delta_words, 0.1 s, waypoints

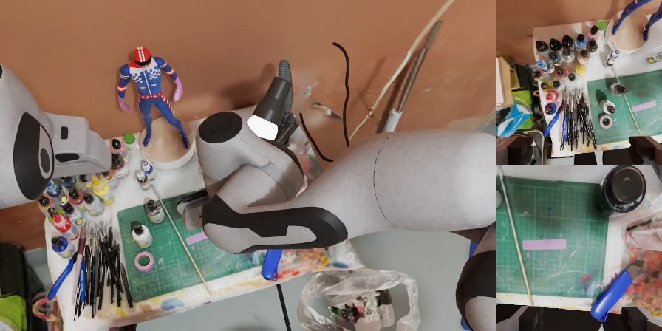R -25 876 348, 6 99 -12, 93 -1 36, 59. L -326 723 357, 1 100 2, 99 -1 13, 75. Camera 1020, 0 88 47, 100 0 0

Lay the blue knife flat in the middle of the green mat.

R right 67 down 62 near 31 tipaway 7 cw 32 tipleft 1 open 2 L right 0 open 2
